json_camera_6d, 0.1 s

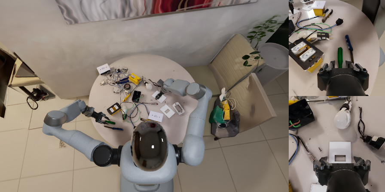R 138 0 1542, -19 29 94, 67 -66 35, 92. L -314 227 1421, 65 49 58, -24 86 -45, 38. Camera 1378, 0 -46 -89
{"right": {"position": [0.138, 0.000, 1.542], "rotation": [-0.721, -0.690, 0.068, 0.666, -0.661, 0.345], "gripper": 0.092}, "left": {"position": [-0.314, 0.227, 1.421], "rotation": [0.720, -0.152, -0.677, -0.245, 0.857, -0.453], "gripper": 0.038}}

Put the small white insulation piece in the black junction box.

{"right": {"position": [0.146, -0.003, 1.514], "rotation": [-0.708, -0.703, 0.065, 0.678, -0.652, 0.339], "gripper": 0.093}, "left": {"position": [-0.314, 0.227, 1.421], "rotation": [0.721, -0.154, -0.676, -0.244, 0.857, -0.454], "gripper": 0.038}}
